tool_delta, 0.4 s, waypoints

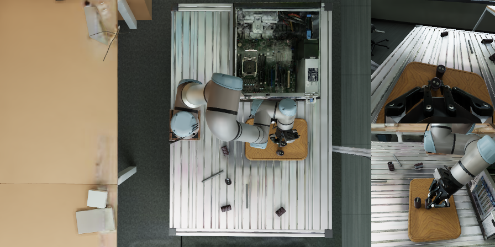R 440 1957 -55, 11 83 -55, -98 0 -20, 29. Camera 2010, -2 100 2, 100 2 0

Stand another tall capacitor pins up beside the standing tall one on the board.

R499500502500500500515
